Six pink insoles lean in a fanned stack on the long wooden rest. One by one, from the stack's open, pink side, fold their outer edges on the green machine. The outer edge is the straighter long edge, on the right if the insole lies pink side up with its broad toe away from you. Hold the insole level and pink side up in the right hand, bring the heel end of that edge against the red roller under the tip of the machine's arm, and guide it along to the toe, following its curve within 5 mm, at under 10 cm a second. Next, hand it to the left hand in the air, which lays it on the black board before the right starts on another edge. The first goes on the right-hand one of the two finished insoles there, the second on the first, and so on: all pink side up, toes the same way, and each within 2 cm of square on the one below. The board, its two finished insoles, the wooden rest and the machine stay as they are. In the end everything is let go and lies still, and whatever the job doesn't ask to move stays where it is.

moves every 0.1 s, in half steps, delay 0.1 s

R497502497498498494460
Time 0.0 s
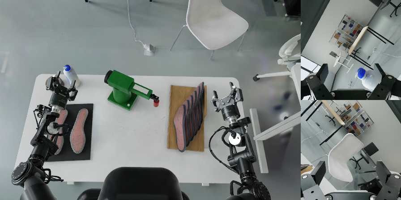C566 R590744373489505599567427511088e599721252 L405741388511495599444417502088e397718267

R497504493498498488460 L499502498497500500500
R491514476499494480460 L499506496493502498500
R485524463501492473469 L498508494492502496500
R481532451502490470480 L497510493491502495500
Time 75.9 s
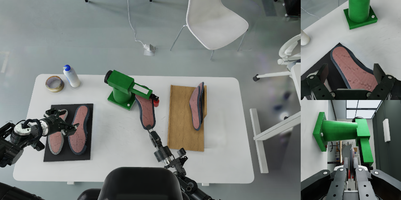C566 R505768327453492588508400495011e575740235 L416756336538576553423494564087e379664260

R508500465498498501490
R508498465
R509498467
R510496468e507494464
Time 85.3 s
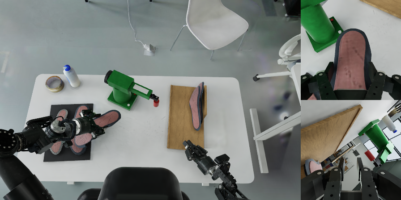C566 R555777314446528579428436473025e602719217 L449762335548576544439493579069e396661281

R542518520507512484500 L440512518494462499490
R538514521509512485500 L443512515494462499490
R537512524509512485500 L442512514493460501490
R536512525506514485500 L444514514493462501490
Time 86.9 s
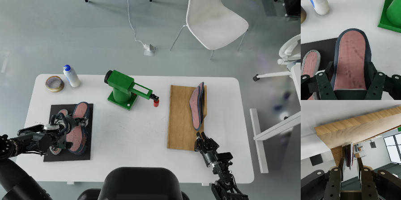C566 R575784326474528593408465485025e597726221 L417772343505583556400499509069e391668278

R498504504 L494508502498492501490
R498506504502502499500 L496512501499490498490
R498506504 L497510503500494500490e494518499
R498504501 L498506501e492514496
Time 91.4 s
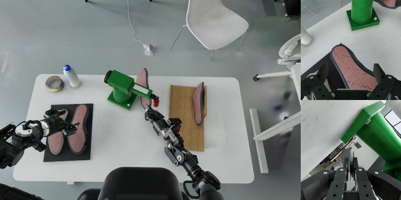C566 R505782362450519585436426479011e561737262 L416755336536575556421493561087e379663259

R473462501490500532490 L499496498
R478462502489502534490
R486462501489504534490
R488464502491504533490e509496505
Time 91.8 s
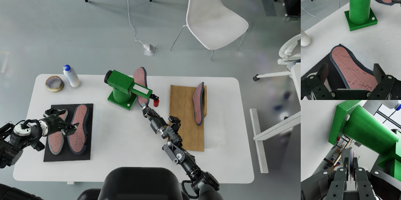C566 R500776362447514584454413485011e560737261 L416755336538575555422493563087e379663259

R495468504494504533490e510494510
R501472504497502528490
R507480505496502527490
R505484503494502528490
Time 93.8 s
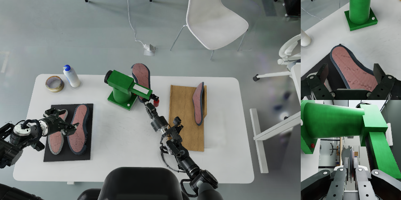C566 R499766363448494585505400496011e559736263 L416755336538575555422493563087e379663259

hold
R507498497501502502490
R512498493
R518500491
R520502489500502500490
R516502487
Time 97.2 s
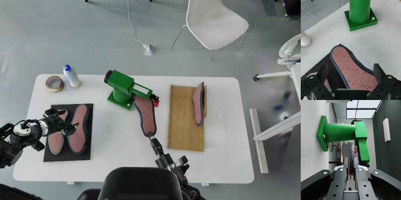C566 R506766319453492588508400495011e578739229 L416755336538575555422493563087e379663259

R515494470498498501490
R516494472
R519492472
R519490472
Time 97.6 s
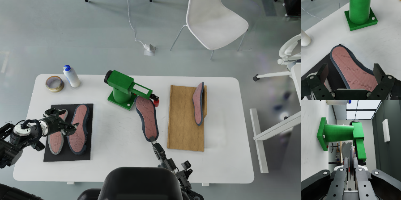C566 R509765313452492588509400496011e581737223 L416755336538575555422493563087e379663259

R519490472e508488462
R519490472500498500490e507486461
R523494474
R523492474500498500490 L506500498503506500500
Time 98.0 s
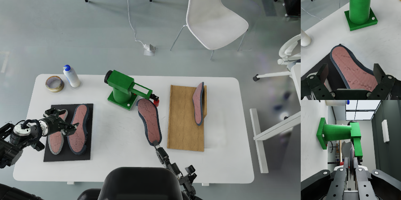C566 R513763308452492587509401496011e583734217 L416755336538575555422493563087e379663259

R522490477 L510500497503512500500
R524492478 L531500493503520500500
R525492477500498500490e506482467 L549498491504526502500
R525492480e505482465 L567496487506532501500
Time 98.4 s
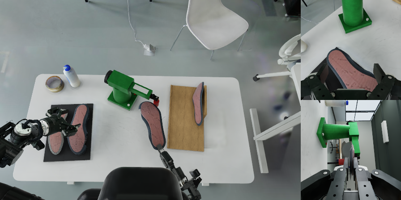C566 R516761303451492587509401496011e587731213 L419754336542574553428491569087e379663260

R526494481 L575492488506534501500
R518496488 L555494492503524500500
R518496491 L558494492504524499500
R522494490498498501490 L567494487506528501500
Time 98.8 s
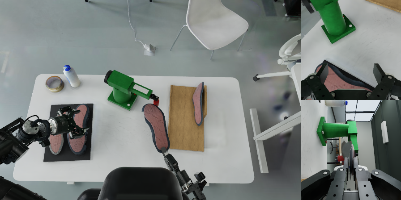C566 R521759300450492586509401496011e589728208 L432753333552573545445488583087e382663265

R519496492e497490477 L558494489503524500500
R519496492e491492473 L558494489504526499500
R522496492 L565494488506530501500
R516498495 L555496489504524499500
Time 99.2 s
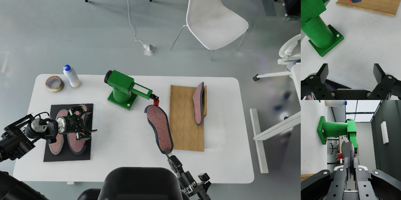C566 R526758298449492586510401496011e589725205 L444753331560571536462485591087e385664269

R513498494 L554494487504524499500e514508520
R513498494 L561496484506530501500
R511498494e488498482 L548498487504522499500
R498498488500494497490e486496480 L550498485504524499500
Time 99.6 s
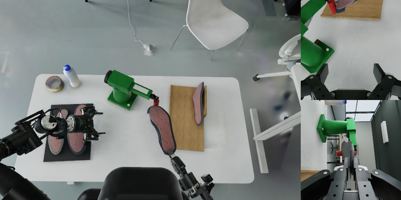C566 R529758297449492586510401496011e591723204 L455751328566570527480482596087e388664274

R489500483498492494490 L560496479507532499500
R491500489499494496490 L547496485504522499500
R485498497498490491490 L546496484504522499500
R473496501496484485490 L558494476506532498500
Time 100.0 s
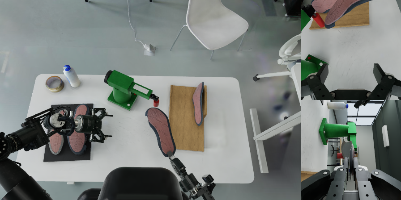C566 R527758295445494583506400497011e590722201 L464751325570569518497478598087e392665279

R480494501498488491490e504498502 L545492482506524498500
R480494501500484490490e506500508 L542494482506522498500
R471498503499480483490 L554492474509530498500
R469494497506472479490 L569490468509538498500
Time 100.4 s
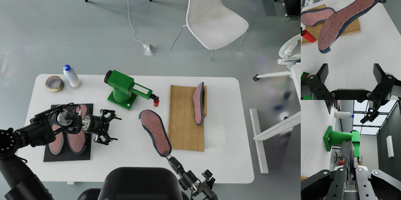C566 R524757295438500578499400500011e592721203 L472750321573568509512475596087e396666282

R472498487509468480490 L568490466509538498500e551492531
R479504486511466481490 L563492467509536498500e552490530
R484502487510470487490 L553496470509530498500
R491502492507478489490 L541498477507524499500
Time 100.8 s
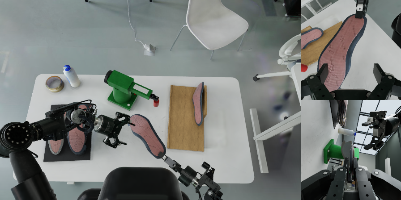C566 R519757294423506563486401493011e598720210 L485748315574567494536468588087e405665288

R493502495505482491490 L535500482504518499500
R493502498504484492490 L530502486504516499500
R494500499503488495490 L524504486504512499500e536490512
R494500499503490495490 L520504489502510499500e536486510
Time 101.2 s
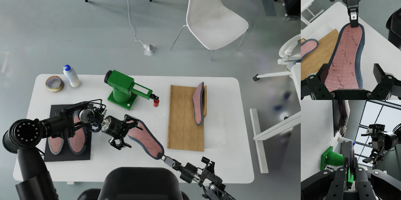C566 R518757294415509552481403486011e602719216 L493749311573567485548464580087e411665291

R496502498502490496490 L517504492503510500500
R497502500500494497490 L512502496503506500500
R497502500500494497490 L511504494502504499500
R496500498501492494490 L512506496502504499500
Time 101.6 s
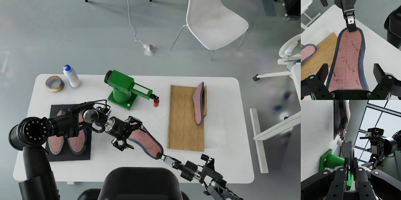C566 R518756294413510548480403484011e603719219 L496749309572567482553463576087e417664293

R497500500501492494490 L513508494500504500500e528494506
L510506497e529490505
L504504499
hold
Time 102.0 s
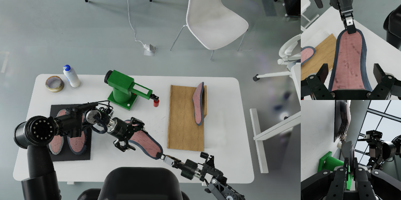C566 R517756294411512544478404482011e604719221 L498751308572567481555463575087e420663293

hold
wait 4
L507504499
L513510497501502502500
L516518495
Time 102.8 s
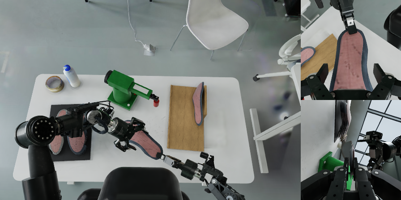C566 R517756294411512544478404483011e604719221 L498751308572567481554463575087e421663294

L519520492
L518518493
L516514495e524502504
L510508497500500500465e520496502
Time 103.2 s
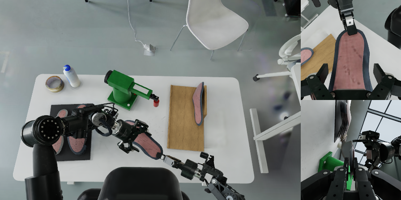C566 R517756294411512544478404483011e604719221 L502754307571567481555463575087e424665295

L503504497500500500465
L501500502500500500476
L500502500500500500485
R500500500501500502516 L500502500500500500485
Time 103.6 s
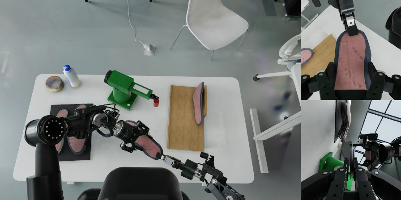C566 R517756294411513544478404483011e604719221 L503755307571567481555463575068e426665295

R500500500501500502516 L500502500500500500485
R504500499502500499513 L488502504498494501490
R509500498502502496500 L479502512496488501490e492490496
R518506503505504493500 L463500525493476501490e479488494
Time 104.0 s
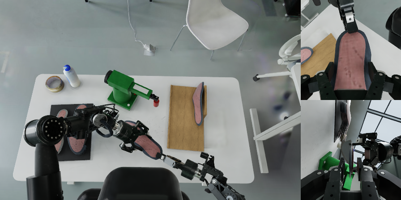C566 R518756294411512544478404482025e604718221 L502756307572567482553464577068e425665295

R523512507505506491500 L455498534493470501490
R531516513507510489500 L448496537490464503490
R537520517508510488500 L449496539490462503490
R542526523509510485500 L451494537490462503490
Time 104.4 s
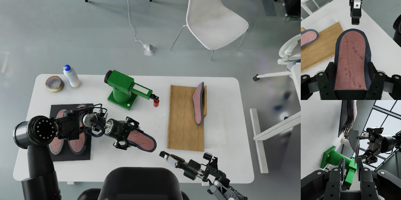C566 R523758296415516549471407479025e605717219 L493756313573568494535470589068e420663293

R544530529509512485500 L451494537490460503490
R546532532510514484500 L449496536490460503490
R546534532511514486500 L448498534490462503490
R546532532511514486500 L448500534493462503490
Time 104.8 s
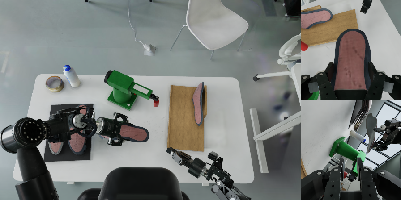C566 R531763301420520557460411476025e605716218 L484755319572569507513477597068e413660290

R546532532510512484500 L448500534493460503490
R546530532510512484500 L445502531491460502490
R546530532510514484500 L445506531493460501490e461502480
R545528530510514484500 L443510528493460501490e461506480
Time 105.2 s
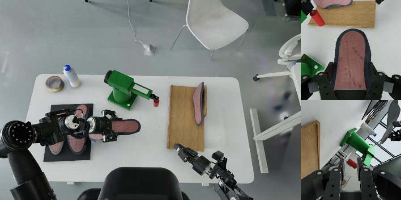C566 R542770308429525566447420473025e604718218 L472756327565572524482484597068e407659287

R545528530511514486500 L443510525492460499490
R545526530511514486500 L440512525492460499490
R544524529510512484500 L439514523492460499490
R544522529509512482500 L437516520493460501490
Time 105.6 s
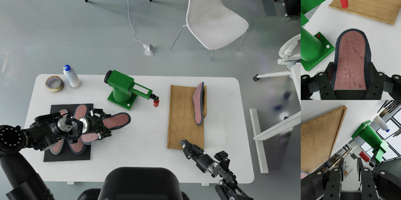C566 R551775314439526575436428473025e602720219 L461758332556574537455489589068e400659283

R544520529510514484500 L435516519493460501490
R543518527509514485500 L434516517493460498490
R543518527507514484500 L434516517493460498490
R541516529509514482500 L434516514493460501490
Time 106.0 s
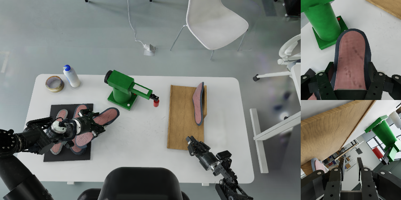C566 R560778320450528582425439475025e600722219 L448761336544576548432494573068e396661280

R539514530507514484500 L434514514493462501490e475512482
R538514528507514484500 L436512513494462499490e474514480
R539512530509514485500 L433510516496458498490
R537514530507514484500 L436512513493460498490
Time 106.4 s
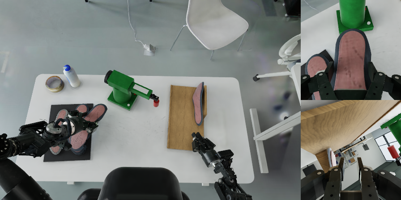C566 R567781325461529587417449479025e599724220 L436764339531578554416496554068e392662278

R534512529507514484500e494510518 L440512512493462498490
R517508517504508492500 L463504509497476500490
R511510514502506493500 L469506507497480500490
R515510516504506492500 L465508508497476500490
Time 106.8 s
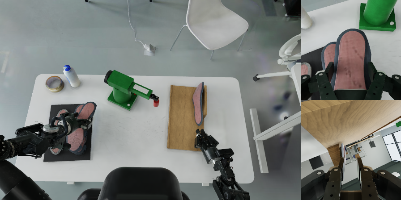C566 R574783330472528592410458485025e597726223 L425766341517580557405499530068e390664276

R511512514504506492500 L463508509497476500490
R506508508502504496500 L481504505499488498490
R501506504500502497500 L485506504498490501490
R501506504502502496500 L484508503497486500490
